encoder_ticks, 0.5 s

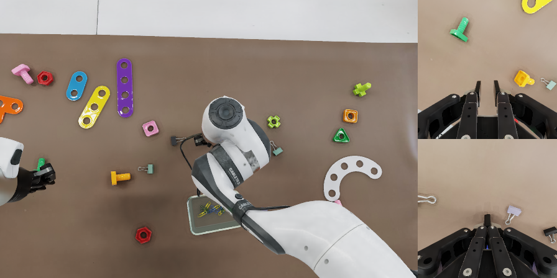R joints 24 35 9 -91 -4 127 20, 579 -22 19, -2 3 -100, 27 -96 -4, 0. L joints -27 -20 21 -136 8 117 -39, 442 405 187, 0 0 -100, 52 -85 0, 23. Camera 451 16 883, 15 -3 -99, 1 -100 3
2325,2450,2153,1009,1998,3488,2275,0,1742,1819,2282,501,2139,3375,1601,23

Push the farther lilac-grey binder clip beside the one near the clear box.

2318,2438,2146,991,1978,3494,2281,0,1742,1819,2282,501,2139,3375,1601,22
